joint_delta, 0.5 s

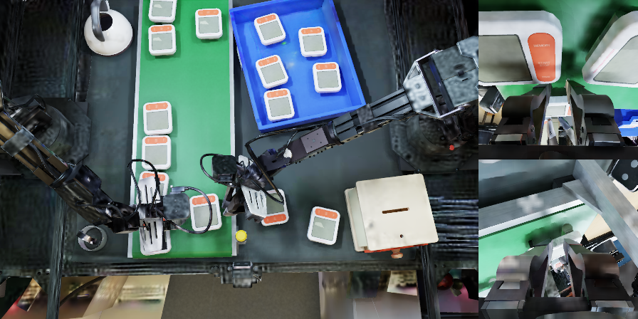R joints 14 19 21 81 13 -58, -187 33 77, -41 63 -66, -89 -13 44, 11. L joints -44 4 37 47 36 -88, -196 138 60, 8 -54 -84, 99 13 1, 15. Camera -304 11 989, 24 -1 -97, -2 -100 0

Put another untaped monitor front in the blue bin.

R499515501519499474499 L502504492508499499499
